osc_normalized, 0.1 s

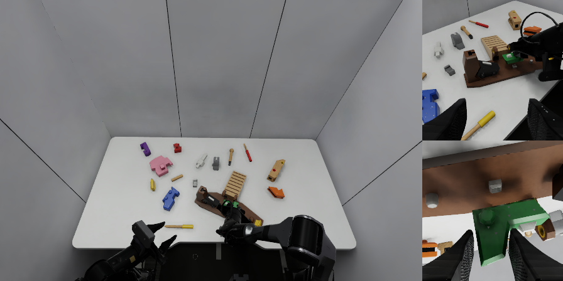R 270 -62 69, 70 -16 -69, 40 89 21, 29. L 124 186 214, 65 -62 -44, -69 -72 0, 52. Camera -101 59 970, 63 -2 -77, 0 -100 2

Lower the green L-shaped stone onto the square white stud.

[0.000, -0.002, 0.000, 0.000, 0.000, 0.000, 1.00, 0.000, 0.000, 0.000, 0.000, 0.000, 0.000, -0.05]
